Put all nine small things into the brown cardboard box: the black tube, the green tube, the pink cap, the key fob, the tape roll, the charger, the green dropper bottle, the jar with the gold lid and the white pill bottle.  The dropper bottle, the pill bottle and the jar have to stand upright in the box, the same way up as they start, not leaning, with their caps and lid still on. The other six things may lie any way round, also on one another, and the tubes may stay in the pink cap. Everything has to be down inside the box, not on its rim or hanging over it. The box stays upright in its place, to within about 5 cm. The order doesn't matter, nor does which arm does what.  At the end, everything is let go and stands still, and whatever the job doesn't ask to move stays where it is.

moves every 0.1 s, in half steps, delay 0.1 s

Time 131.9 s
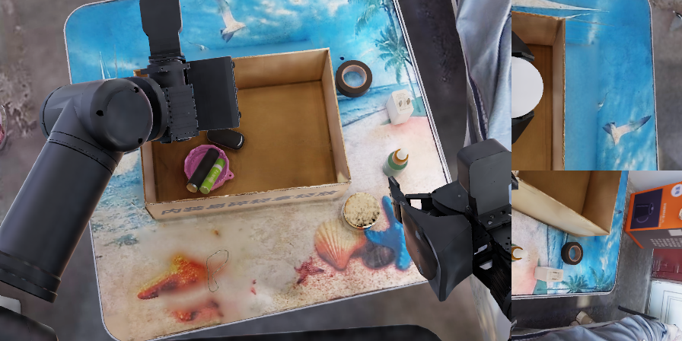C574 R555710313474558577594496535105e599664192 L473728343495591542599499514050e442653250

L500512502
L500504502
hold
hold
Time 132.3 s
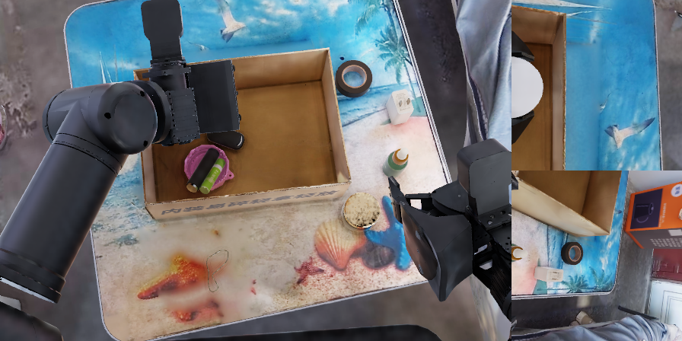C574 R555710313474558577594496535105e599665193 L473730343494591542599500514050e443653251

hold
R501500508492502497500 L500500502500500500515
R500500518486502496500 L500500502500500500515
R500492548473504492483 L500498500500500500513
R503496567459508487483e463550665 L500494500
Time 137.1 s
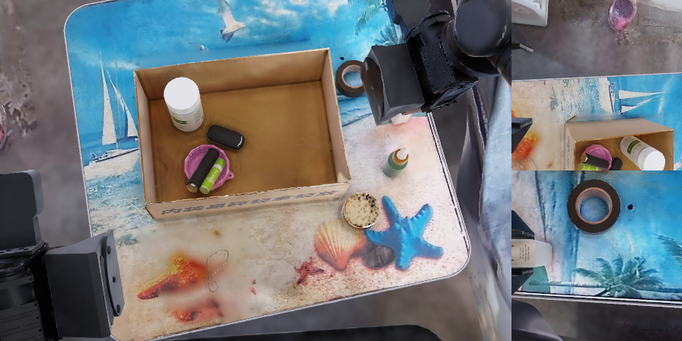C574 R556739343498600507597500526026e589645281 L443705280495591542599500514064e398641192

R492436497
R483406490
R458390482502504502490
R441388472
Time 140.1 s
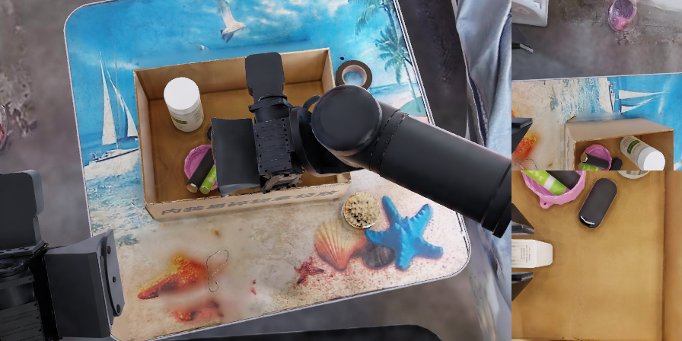C574 R505738315500600507599500513038e576654275 L443705280495591542599500514064e398641192

R507430511504494501500
R514404520508490501500
R534400551516474504510e558450538
R551408573521460507510e565432545
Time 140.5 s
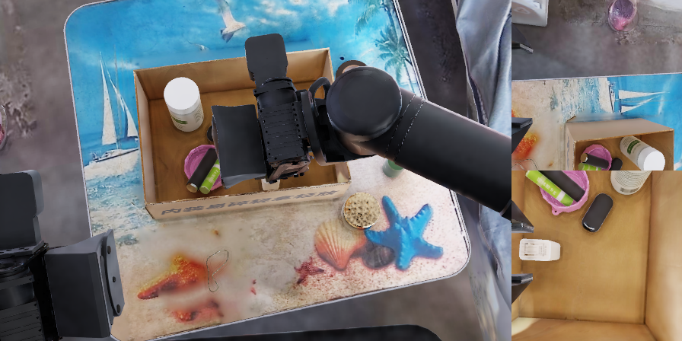C574 R507724317498599510598500521041e582650277 L443705280495591542599500514064e398641192

R571428594527456508521
R570444596527452510517
R575464592525450511526
R571474590525454513518
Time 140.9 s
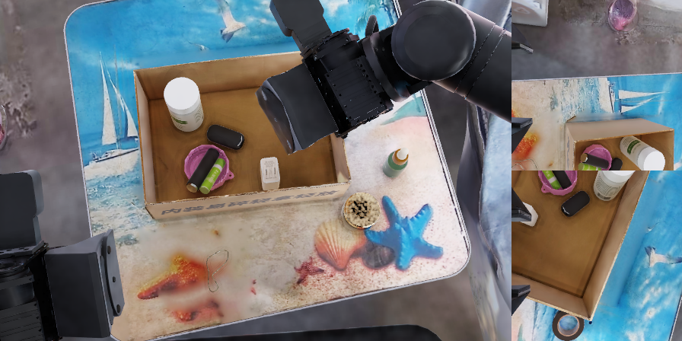C574 R519711334483596524585502553065e594638284 L443705280495591542599500514064e398641192

R549484555515474506511
R544500548511476506507
R524506533509476509500
R554512553513474508500
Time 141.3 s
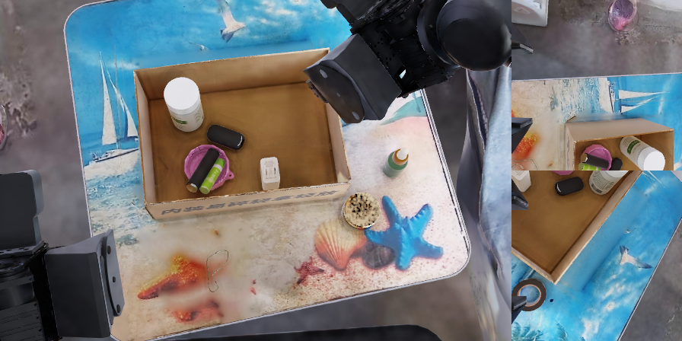C574 R528709346469591529570501571081e603631284 L443705280495591542599500514064e398641192

R532510536509476507500
R545544538507480505500
R535572545508472513500
R541606529505484505500
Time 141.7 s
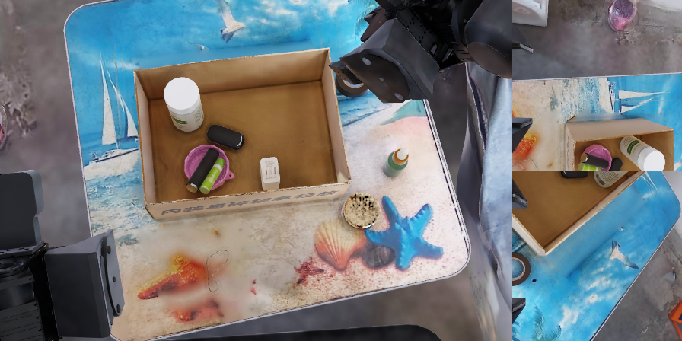C574 R534714356456585529555500584083e606630283 L443705280495591542599500514064e398641192

R522622505
R499594492e453556490
R501564492e465542489
R498528498
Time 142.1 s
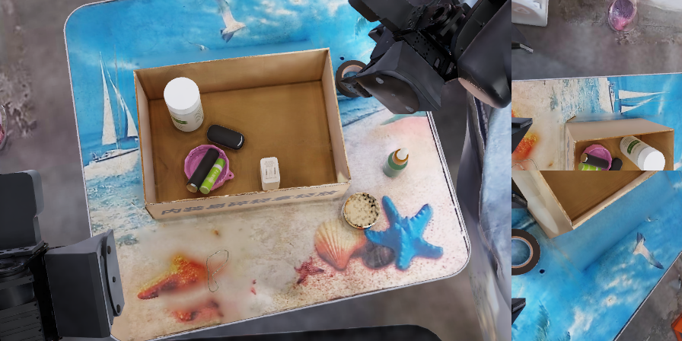C574 R538733358455585528550499586083e599638282 L443705280495591542599500514064e398641192

R496510498
R496500499
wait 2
R496518499
R494538499
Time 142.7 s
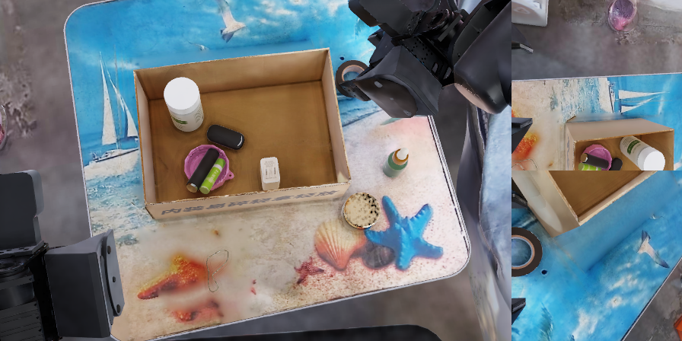C574 R538736359454584528551499586083e595641281 L443705280495591542599500514064e398641192

R497550496
R501550494
R503536494
R501524496
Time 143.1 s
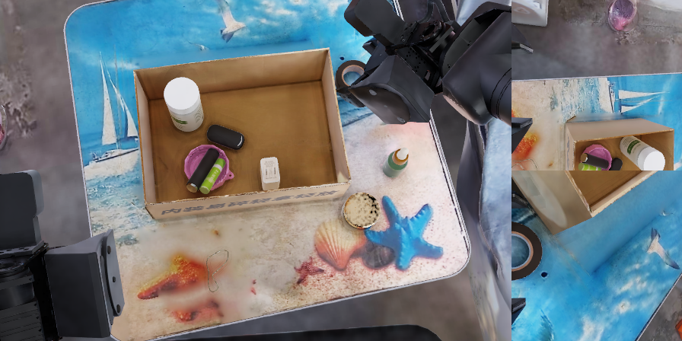C574 R538744359454584528551499586083e590644281 L443705280495591542599500514064e398641192

R498512498500498500460
R499504496500498500460
R501502496498500500460
R502502498498500500460
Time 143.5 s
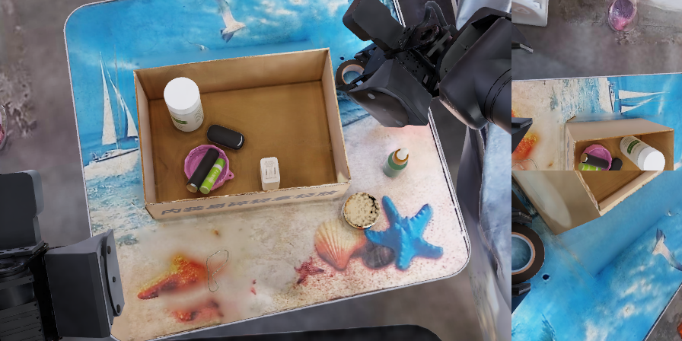C574 R537745358454584527550499586058e588645281 L443705280495591542599500514064e398641192

R502502500500500500460
R500502500500500500460
hold
hold
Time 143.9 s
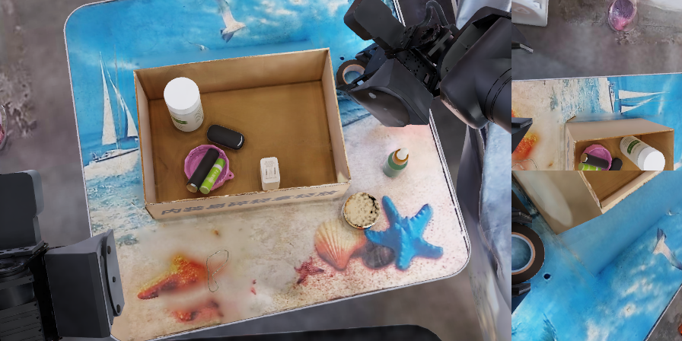C574 R538745359454584527551500586058e588645281 L443705280495591542599500514064e398641192

R500486498
R500472498
R501428504
R501390506
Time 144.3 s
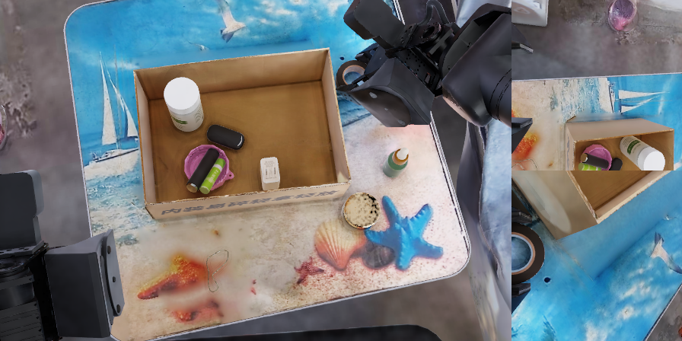C574 R538740357454585525551501586058e594641281 L443705280495591542599500514064e398641192

R497366510
R495364509
R485394504504512501490
R476424501504528501490
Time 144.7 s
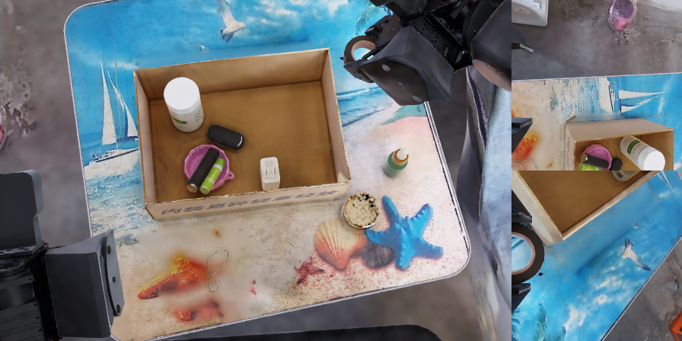C574 R538719357455585527553501585058e605634282 L443705280495591542599500514064e398641192

R454452482502546500490e498532484
R445466477502560500490e479558477
R432480467499558506490
R457492476498538504490
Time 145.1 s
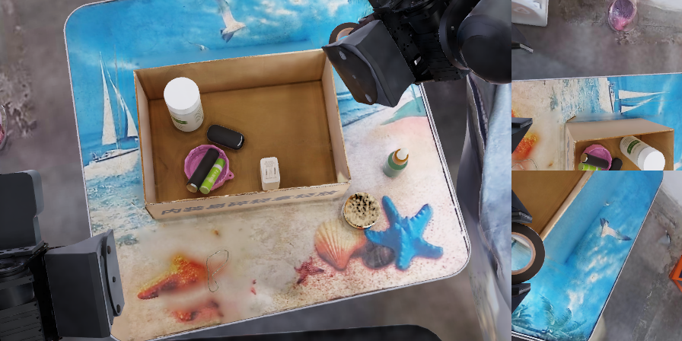C574 R530709356469585544580498561058e604638279 L443705280495591542599500514064e398641192

R457496476498542504490
R452500480500560500490
R428510464499564506490
R432538461498564504490e400582447
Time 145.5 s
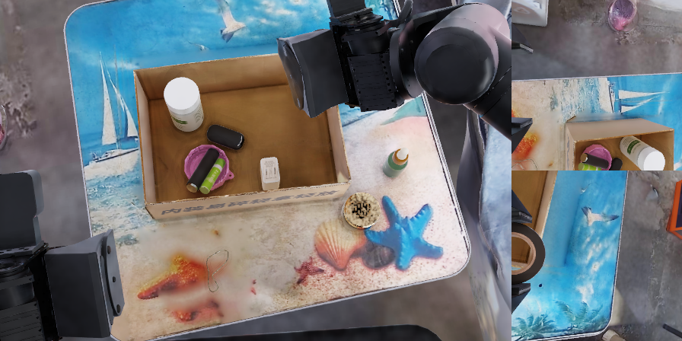C574 R521708352488584553597498526058e594649275 L443705280495591542599500514064e398641192

R438560464496562503490e390570445
R456598468496542503490
R479622479496522501490
R500628486496508498490
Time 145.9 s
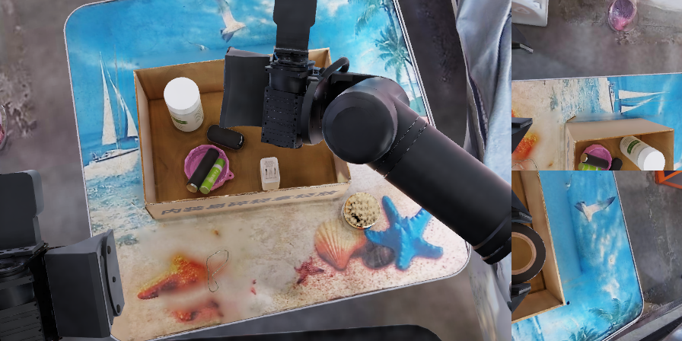C574 R510721348505584554599501490058e575661266 L443705280495591542599500514064e398641192

R501618490
R503582494
R503552494
R500524502
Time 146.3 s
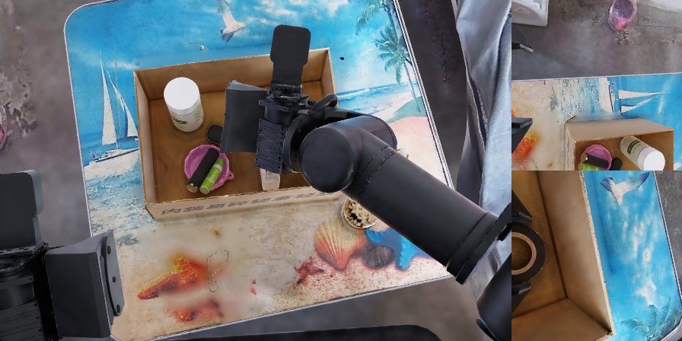C574 R511742346507585553599500488058e568662264 L443705280495591542599500514064e398641192

R500514500e496490514
R500506502e500492512
R501500504
hold
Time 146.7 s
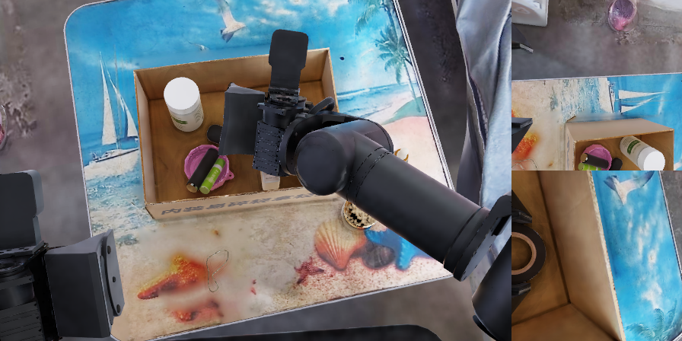C574 R510744346507585553599500488058e566661265 L443705280495591542599500514064e398641192

hold
hold
R502500500500500500516
R502500500500500500516
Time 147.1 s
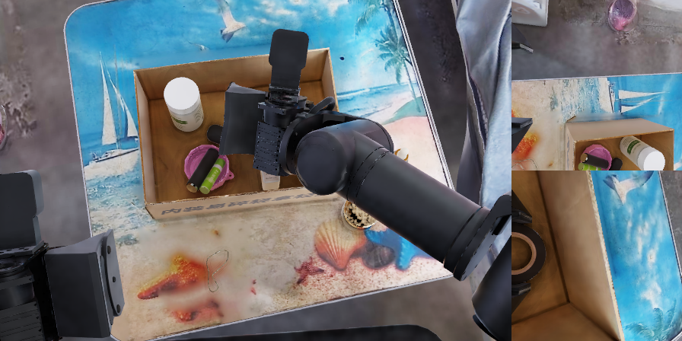C574 R510744346507585553599500488058e567661265 L443705280495591542599500514064e398641192

R502484500500500500514
R502468500500500500505
R502430500
R504400499
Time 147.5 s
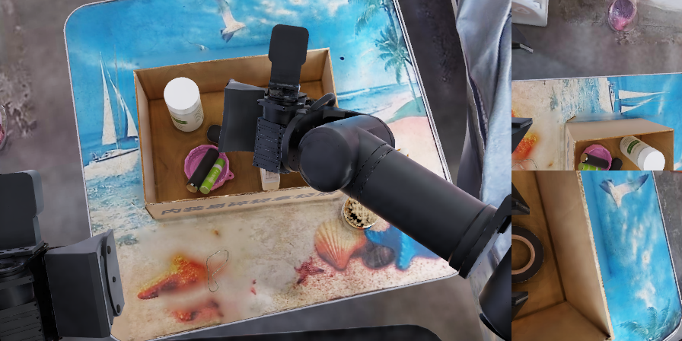C574 R510738345507585552599499488073e571661266 L443705280495591542599500514064e398641192

R512380485498494502500e575488514
R524378467496486501500e588486509
R546400443494476501500
R554424422490470503500
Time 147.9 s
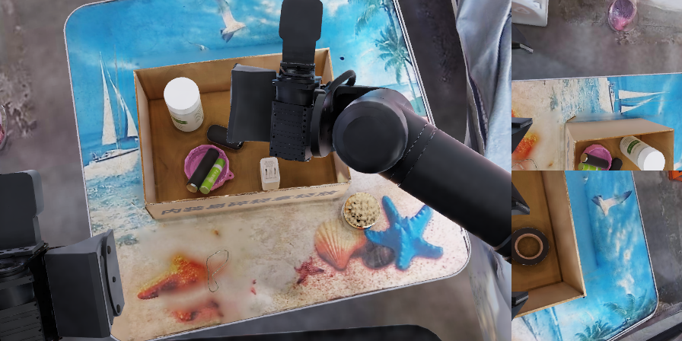C574 R513717340503587550600500495073e584659267 L443705280495591542599500514064e398641192

R573466407486466498505
R576490399486464496505
R578516395484464496505
R574530397484464496500
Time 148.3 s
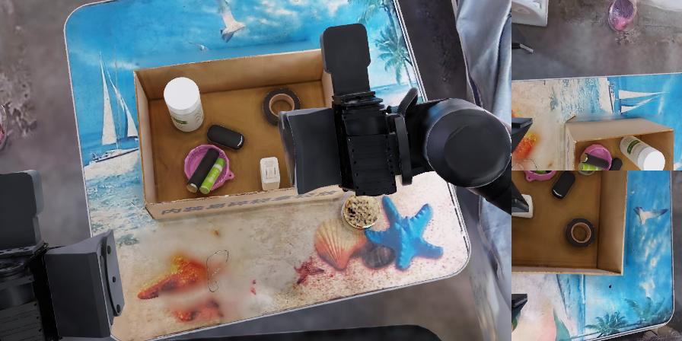C574 R528712318490592538597500524077e607654261 L443705280495591542599500514064e398641192

R566550412487470494500
R554564424489476494500
R532578452493486495500
R515586478496496498500
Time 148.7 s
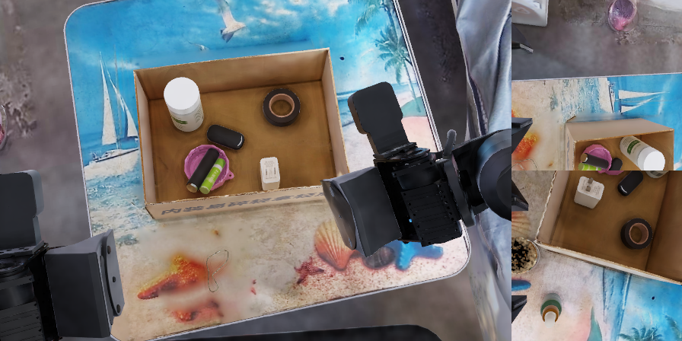C574 R538721305487594530592500539078e617651256 L443705280495591542599500514064e398641192

R503570490
R501550490
R499524494
R499508496
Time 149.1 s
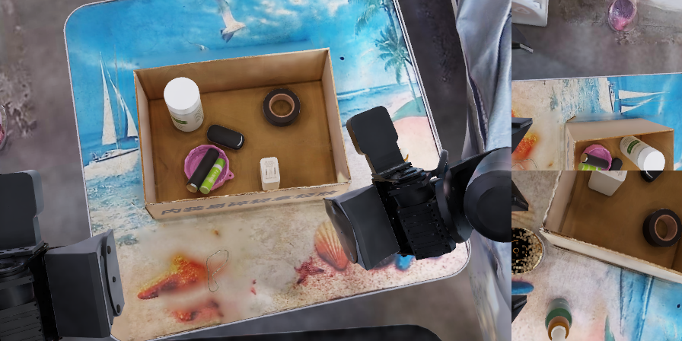C574 R539734304488595529592500540078e616653254 L443705280495591542599500514064e398641192

hold
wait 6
R498520498
R497540496
R499550492
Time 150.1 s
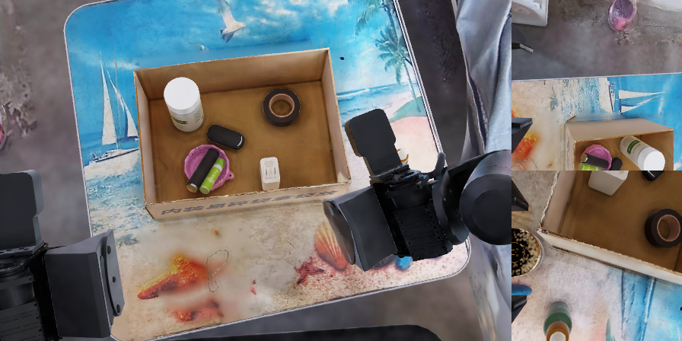C574 R539736304487595529592500540078e615654253 L443705280495591542599500514064e398641192

R501550494
R502536496
R502522496
R500508498500500500460
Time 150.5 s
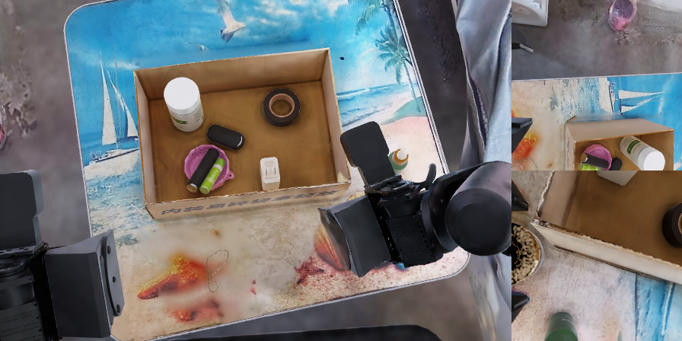C574 R539745303487595529592500540078e613656253 L443705280495591542599500514064e398641192

R500502500500500498460
R500500500500500498460
R502500500500500500460
R504500499500498500460
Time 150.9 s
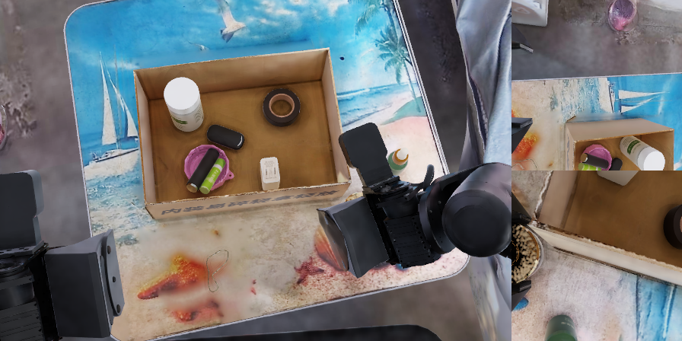C574 R538745303487595529592500540053e612657253 L443705280495591542599500514064e398641192

R504500501500498498460
R504500501
hold
R504502501
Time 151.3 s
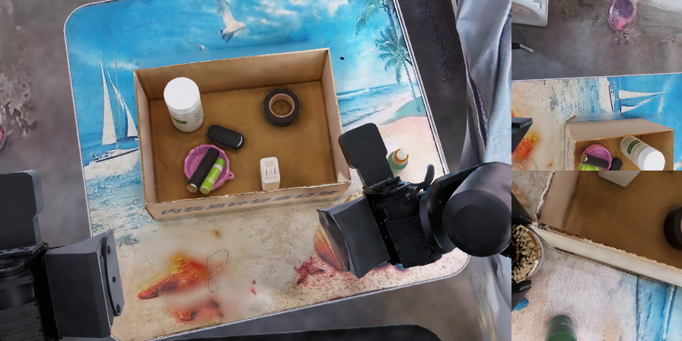C574 R538745303487595529591500541053e613657253 L443705280495591542599500514064e398641192

R504500501
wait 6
R502486500
R500470500
R499424504
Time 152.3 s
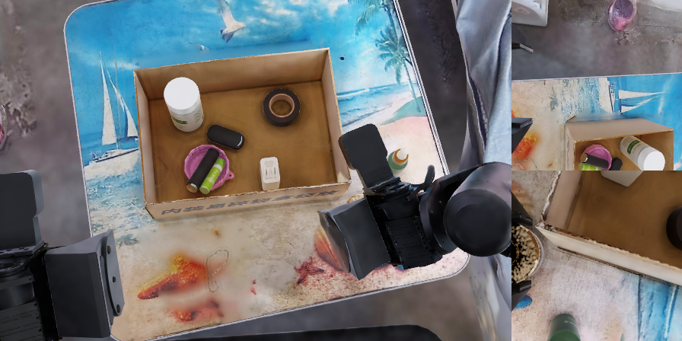C574 R539744302488595528591499541053e613656253 L443705280495591542599500514064e398641192

R499388508
R496370514
R498370512
R487400523504508502490e500492512
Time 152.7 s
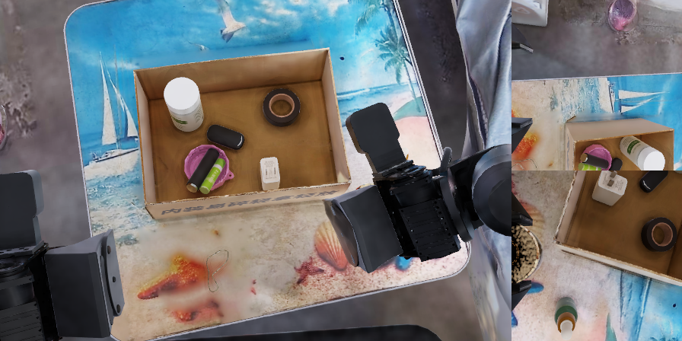C574 R539723301489596527591499541053e617652255 L443705280495591542599500514064e398641192

R473428535504514502490e478508517
R438462559501530504490
R414480586502544502490
R400514590502548502490
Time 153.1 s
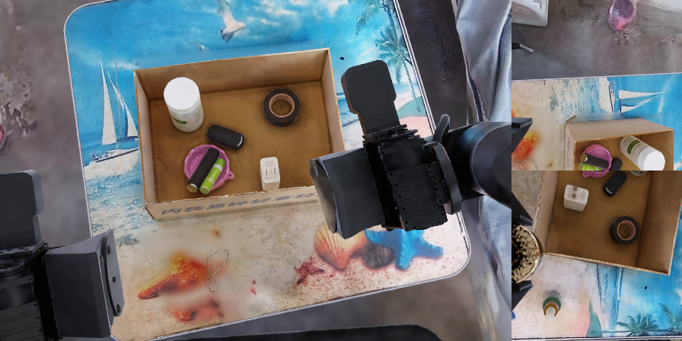C574 R532711310494595530597498525053e610654259 L443705280495591542599500514064e398641192

R400540588501548504490
R418580572498540502490e383518529
R432604560498534502490e392508524
R463612534500518498490
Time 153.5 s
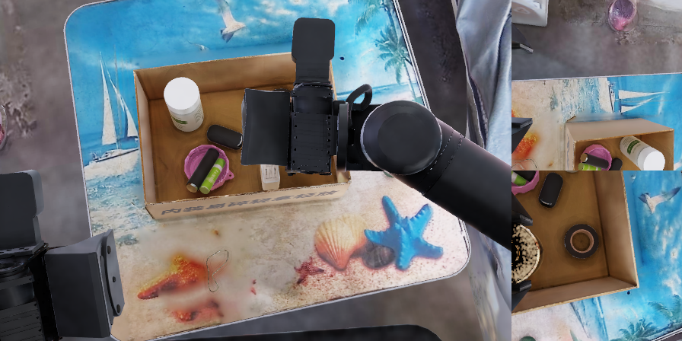C574 R514722327502595532600500493053e586660265 L443705280495591542599500514064e398641192

R485610510498506500490
R500582502
R502552500
R496526503
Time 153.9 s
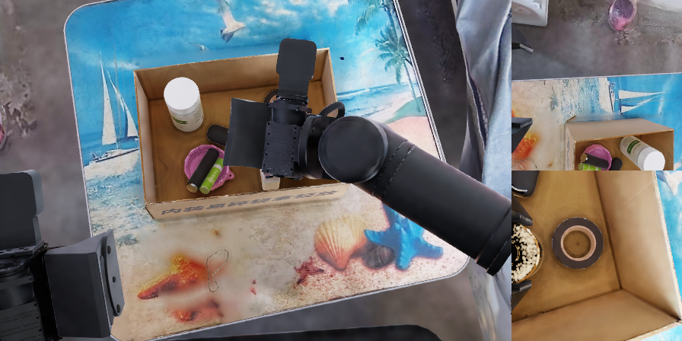C574 R511741330505595530599499488053e576661266 L443705280495591542599500514064e398641192

R494514501
R496504503
R496500503
R496500503
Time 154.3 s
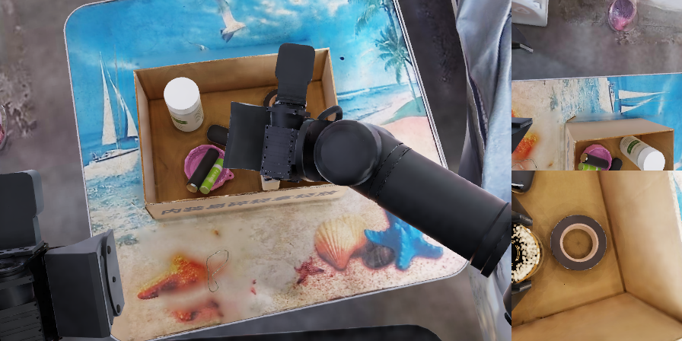C574 R511744330505595530599499488053e574661266 L443705280495591542599500514064e398641192

R496500501
R496500501
R496500501
R496498501
R496500501
R496500501
R496500501
R496500501
R496500501
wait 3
R500498500500500500517
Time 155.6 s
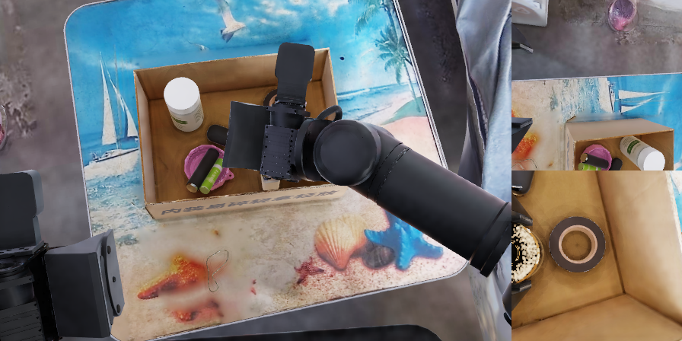C574 R511744330504595531599500488053e574661266 L443705280495591542599500514064e398641192

R500498500500500500517
R500496500500500500514
R500494500500500500505
R502480500
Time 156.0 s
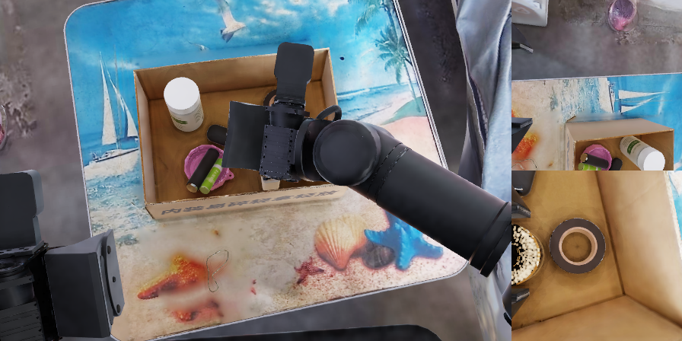C574 R510744330503595531599500488067e574661266 L443705280495591542599500514064e398641192

R506466501
R508430503
R508400501e540484515
R528382500504494501500e567480515
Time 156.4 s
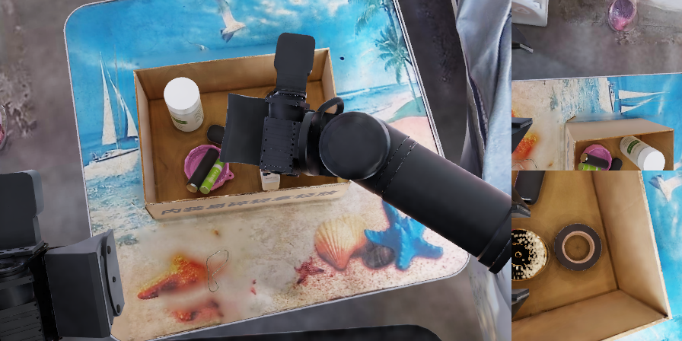C574 R510734329504595530599500488068e579661266 L443705280495591542599500514064e398641192

R553378499508488499500
R588404491510482499494
R609430484510478499494
R630470478510476497489
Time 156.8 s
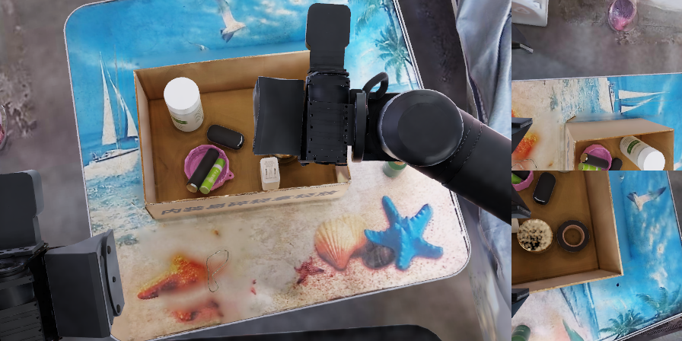C574 R522712327500594534600501498065e596655267 L443705280495591542599500514064e398641192

R632494477512474500492
R628526474508476497495
R616542475506480497500
R573544481504488497500
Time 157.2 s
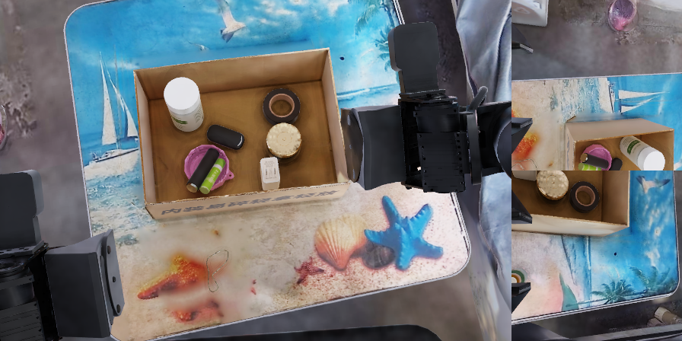C574 R546713324492591541599501516057e620646259 L443705280495591542599500514064e398641192

R540540487501494496500
R511522491
R512510498
R506502501
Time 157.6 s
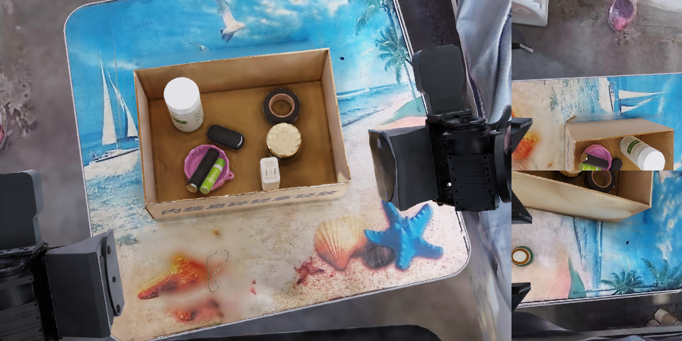C574 R552719321491590542598500521057e625643255 L443705280495591542599500514064e398641192

R506502501
R504500499
R504500499
R504500499
R504500499
R504500499
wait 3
R502520500
R502540498
R499574496
